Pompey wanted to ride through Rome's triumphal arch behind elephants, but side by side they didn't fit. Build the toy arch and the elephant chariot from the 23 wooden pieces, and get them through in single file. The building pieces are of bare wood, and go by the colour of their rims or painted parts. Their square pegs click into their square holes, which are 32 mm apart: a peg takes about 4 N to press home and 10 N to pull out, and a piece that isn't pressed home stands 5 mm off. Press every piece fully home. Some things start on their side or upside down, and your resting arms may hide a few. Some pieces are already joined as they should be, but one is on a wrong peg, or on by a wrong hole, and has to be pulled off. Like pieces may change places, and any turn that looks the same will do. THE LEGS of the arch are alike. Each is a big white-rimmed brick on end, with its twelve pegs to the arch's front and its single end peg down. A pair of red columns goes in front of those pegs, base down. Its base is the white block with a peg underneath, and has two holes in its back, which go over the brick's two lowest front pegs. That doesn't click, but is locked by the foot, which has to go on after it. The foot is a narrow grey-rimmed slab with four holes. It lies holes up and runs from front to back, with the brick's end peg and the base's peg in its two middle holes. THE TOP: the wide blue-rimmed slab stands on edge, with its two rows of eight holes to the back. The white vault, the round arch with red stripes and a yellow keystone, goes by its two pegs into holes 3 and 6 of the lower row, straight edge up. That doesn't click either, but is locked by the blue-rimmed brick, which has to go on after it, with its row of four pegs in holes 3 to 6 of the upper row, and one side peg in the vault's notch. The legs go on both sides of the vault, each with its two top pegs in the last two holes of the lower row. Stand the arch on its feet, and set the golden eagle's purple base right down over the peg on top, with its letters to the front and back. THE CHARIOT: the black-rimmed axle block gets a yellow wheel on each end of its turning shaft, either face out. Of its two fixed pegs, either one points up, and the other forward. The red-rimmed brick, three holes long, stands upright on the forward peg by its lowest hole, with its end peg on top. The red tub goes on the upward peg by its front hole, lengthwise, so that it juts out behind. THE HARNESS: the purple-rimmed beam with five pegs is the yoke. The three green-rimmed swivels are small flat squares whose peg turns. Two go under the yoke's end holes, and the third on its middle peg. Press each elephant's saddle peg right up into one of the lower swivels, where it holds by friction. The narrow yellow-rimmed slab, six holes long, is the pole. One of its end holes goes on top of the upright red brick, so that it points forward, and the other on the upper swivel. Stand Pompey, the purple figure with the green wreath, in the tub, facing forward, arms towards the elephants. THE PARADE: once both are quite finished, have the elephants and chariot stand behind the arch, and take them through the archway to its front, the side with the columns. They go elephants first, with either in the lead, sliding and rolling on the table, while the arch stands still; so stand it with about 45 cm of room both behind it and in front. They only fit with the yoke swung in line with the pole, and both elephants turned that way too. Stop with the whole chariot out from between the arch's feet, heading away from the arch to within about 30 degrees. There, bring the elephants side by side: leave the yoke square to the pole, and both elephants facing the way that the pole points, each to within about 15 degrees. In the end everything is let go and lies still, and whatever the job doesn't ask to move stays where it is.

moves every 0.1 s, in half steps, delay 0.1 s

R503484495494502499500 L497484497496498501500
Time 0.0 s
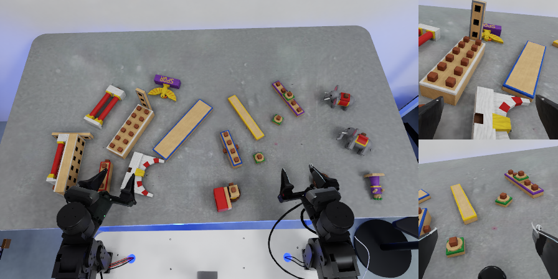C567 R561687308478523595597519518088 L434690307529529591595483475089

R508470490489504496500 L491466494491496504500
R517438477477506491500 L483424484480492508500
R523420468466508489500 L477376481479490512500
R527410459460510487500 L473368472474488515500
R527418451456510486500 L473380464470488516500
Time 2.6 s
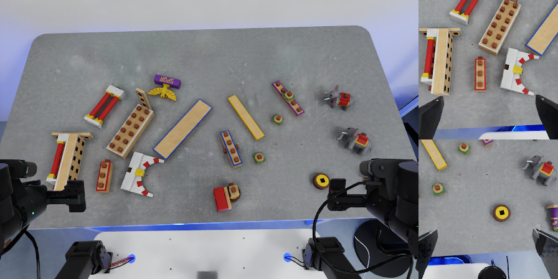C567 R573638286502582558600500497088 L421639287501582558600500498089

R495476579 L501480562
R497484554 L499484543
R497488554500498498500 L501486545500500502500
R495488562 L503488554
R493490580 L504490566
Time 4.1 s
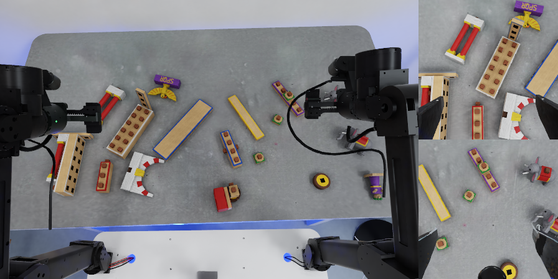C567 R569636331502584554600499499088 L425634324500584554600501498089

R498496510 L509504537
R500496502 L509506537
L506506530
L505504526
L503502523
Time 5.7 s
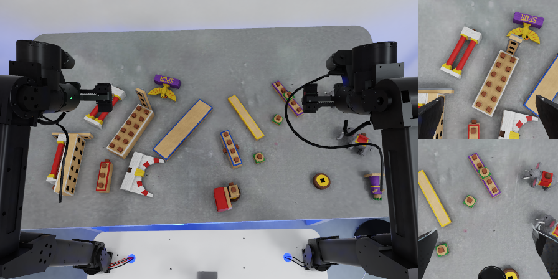C567 R568636334502584555600499498088 L427636336500584554600502498089

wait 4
L515508507498506502500
L527518516493512503500
L542532525491518502500
L549542529489522502500
L555546532489524502500
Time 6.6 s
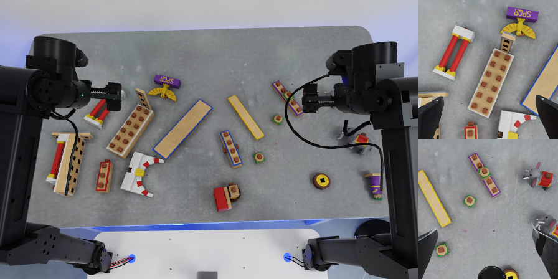C567 R568636334502584555600499498088 L432640339502587550600503491089

L538532522492518500500
L537534520494516501500
L544538524496518501500
L553554530493522503500
L539544521491516502500
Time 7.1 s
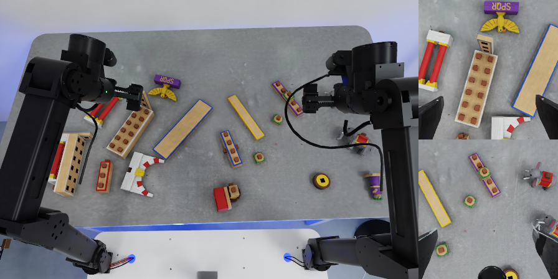C567 R568636334502584555600499498088 L442649345507589544597504477089

L537544516492516500500
L544548515492518500500
L551558519492520500500
L540548513494516501500
L539546510494514501500
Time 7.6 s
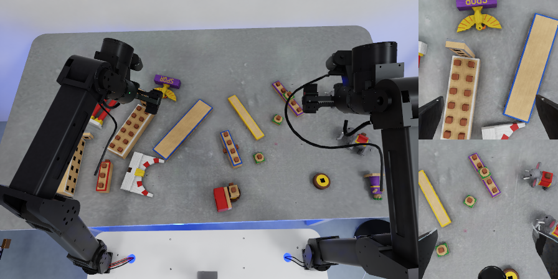C567 R568636334502584555600499498088 L452661350510592537594504465089

L543552511494516501500
L550566513489518502500
L540550506492516500500
L538548504494514501500
L542552505494516501500
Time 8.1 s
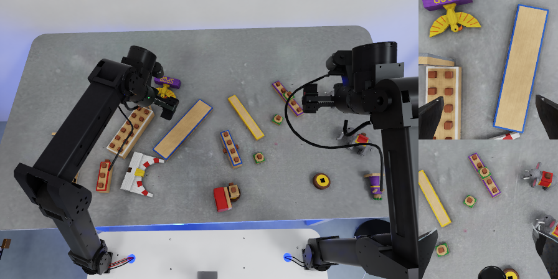C567 R568636334502584555600499498088 L461672352513594532589503455089

L547570508491518502500
L536554502492514500500
L534550503494514501500
L540556504494514501500
L544568505491514502500
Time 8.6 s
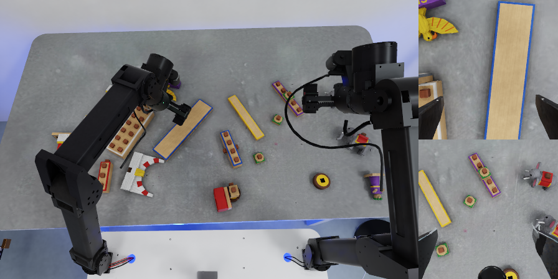C567 R568636334502584555600499498088 L469683354514595527584503446089

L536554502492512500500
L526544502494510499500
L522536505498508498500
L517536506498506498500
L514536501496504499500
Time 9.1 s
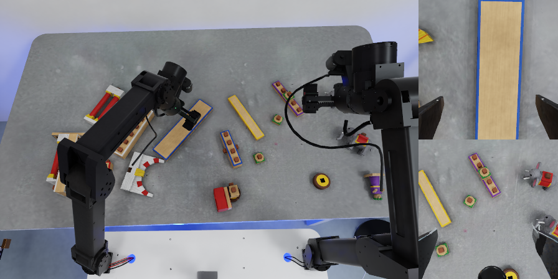C567 R568636334502584555600499498088 L476694355515596523580502440089

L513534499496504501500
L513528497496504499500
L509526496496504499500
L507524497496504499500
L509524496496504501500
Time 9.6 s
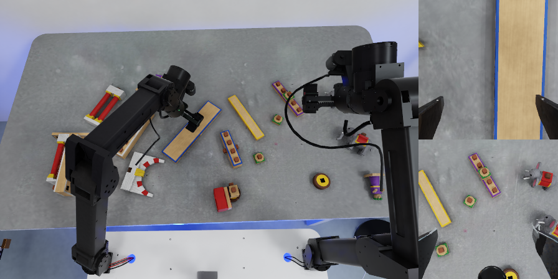C567 R568636334502584555600499498088 L478699356515596522579501439089

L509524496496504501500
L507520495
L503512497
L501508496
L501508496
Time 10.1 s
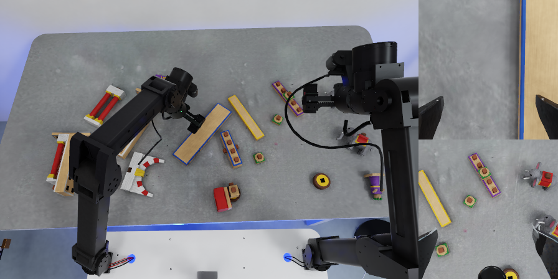C567 R568636334502584555600499498088 L479701357515596522579501438089

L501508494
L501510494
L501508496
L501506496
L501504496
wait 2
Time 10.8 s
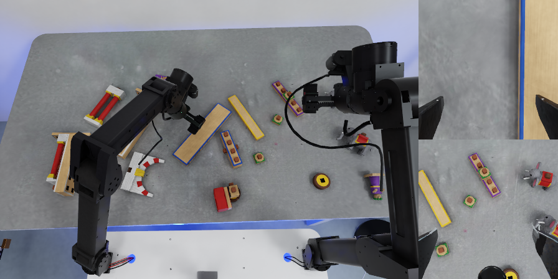C567 R568636334502584555600499498088 L479703356515597520578501438089

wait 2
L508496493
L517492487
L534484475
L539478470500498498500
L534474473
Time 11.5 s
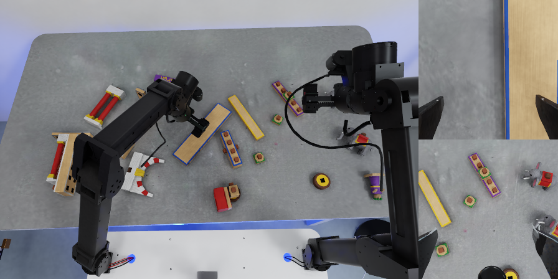C567 R568636334502584555600499498088 L483702352515597519577500436089

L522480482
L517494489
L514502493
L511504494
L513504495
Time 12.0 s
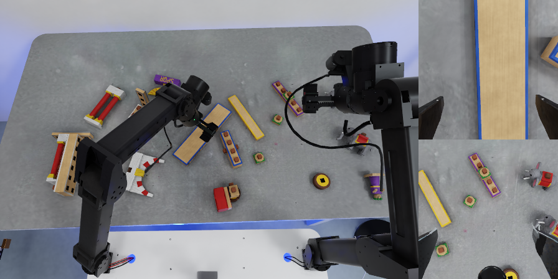C567 R568636334502584555600499498088 L489700348516597519577499437089

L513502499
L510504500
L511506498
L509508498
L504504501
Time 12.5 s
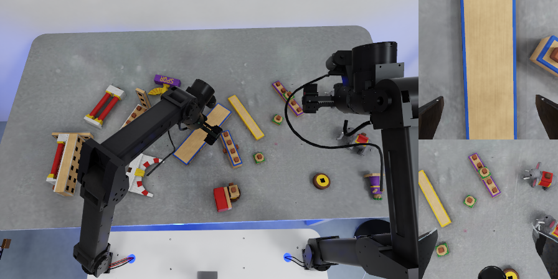C567 R568636334502584555600499498088 L492701346517597519577499436089

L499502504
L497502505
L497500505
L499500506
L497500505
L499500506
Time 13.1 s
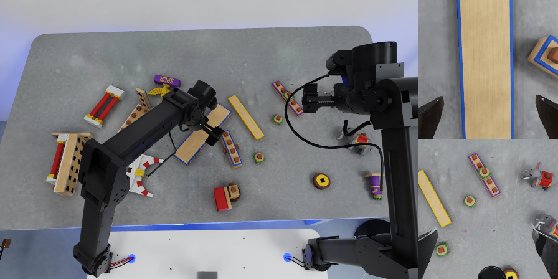C567 R568636334502584555600499498088 L493702346516597519578500437089

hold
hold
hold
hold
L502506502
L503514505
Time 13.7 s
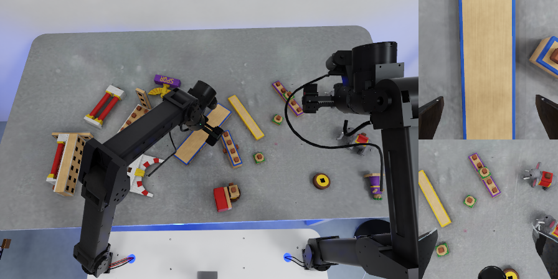C567 R568636334502584555600499498088 L493702346516597520578500437089

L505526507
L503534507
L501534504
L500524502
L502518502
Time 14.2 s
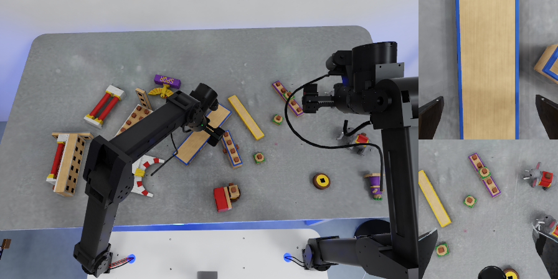C567 R568636334502584555600499498088 L494707348516597520578500437089

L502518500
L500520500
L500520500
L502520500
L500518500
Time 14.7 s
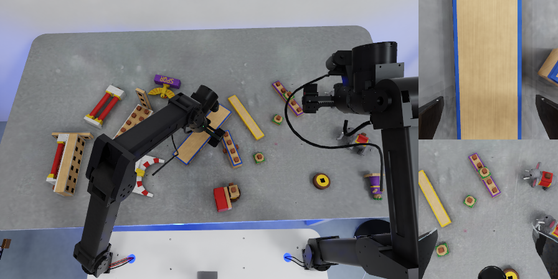C567 R568636334502584555600499498088 L495711349516596521578500437089

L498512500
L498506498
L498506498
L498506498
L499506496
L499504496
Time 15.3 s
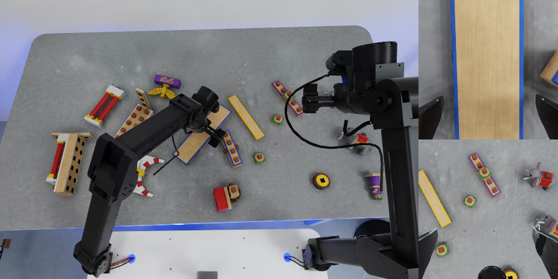C567 R568636334502584555600499498088 L495712349516597520578500437089

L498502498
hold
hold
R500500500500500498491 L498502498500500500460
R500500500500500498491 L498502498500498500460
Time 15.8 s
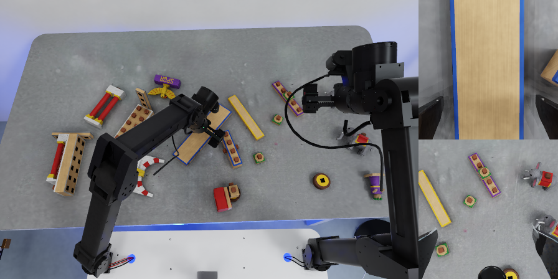C567 R568636334502584555600499498087 L495712349516597520578500437082

R500500502500500500495 L500500500500500500460
L502496502500500500460
L502496502500500500460
L502496502500500500460
L502498502
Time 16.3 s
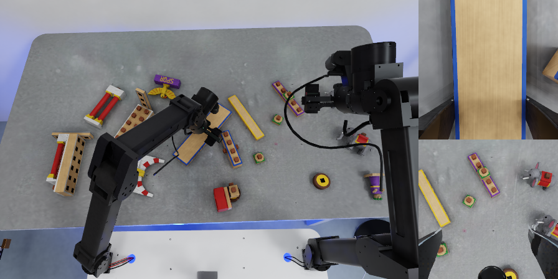C567 R568636334503584554600498498080 L494713348515597519578500437063

hold
L502488500
L500478500
L500452500501494494490
L500428502504490489490
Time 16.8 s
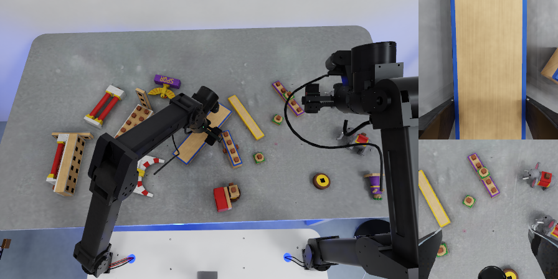C567 R568636334503584555600498498080 L494711348515597519578500438063

L503430503505490487490
R493498505503502505500 L505440503507484479490
R483496511509504508500 L502454498506476473490
R466494525516506520500 L504458501508472465490
R452494535520510529500 L509458506510472461490
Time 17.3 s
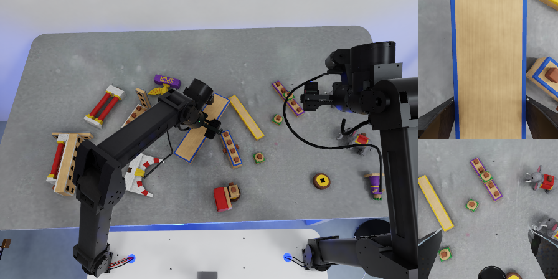C567 R567635335500582558600502497080 L494699348525593526585492448063

R444500543523510536500 L514466511509472459490
R441504547523512536500 L517470514509474459490
R439512548523510538500 L517470518507474459490
R437518548522508540500 L516468520507476459490
R434524541522506541500 L516468520507478457490
